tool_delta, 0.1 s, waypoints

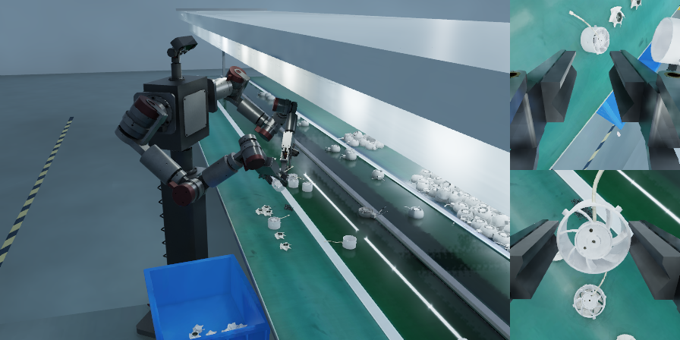R 94 682 1716, 34 69 64, 89 -2 -45, 50. L 125 702 1843, -16 71 -68, -22 -70 -68, 25. Camera 871, 0 34 94, 100 0 0

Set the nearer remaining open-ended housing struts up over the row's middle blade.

R503500496499491502495 L500500499508506513501
